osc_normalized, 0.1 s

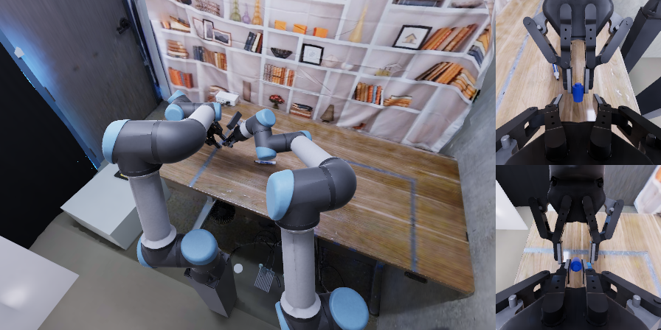R 502 384 190, 1 67 -75, 100 -1 1, 16. L 502 416 175, 0 -71 -70, -100 0 0, 45. Camera -220 -18 1054, 57 23 -79, 38 -93 0

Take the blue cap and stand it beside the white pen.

[0.012, -0.080, -0.139, -0.146, -0.039, 0.047, 1.00, 0.000, 0.000, 0.000, 0.000, 0.000, 0.000, -0.07]
